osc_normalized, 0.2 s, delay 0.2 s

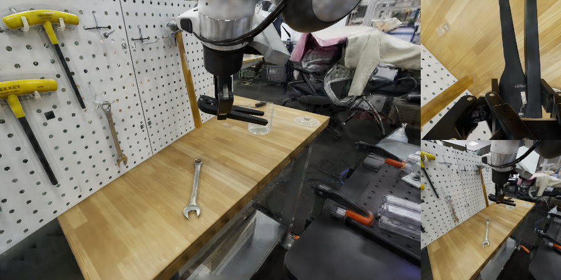R 443 200 167, 33 -25 -91, -74 53 -42, 48. Camera 99 513 338, 68 -55 -49, -64 -77 -3

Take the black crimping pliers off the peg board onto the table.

[-0.013, -0.028, -0.086, -0.034, 0.153, 0.164, 0.83]
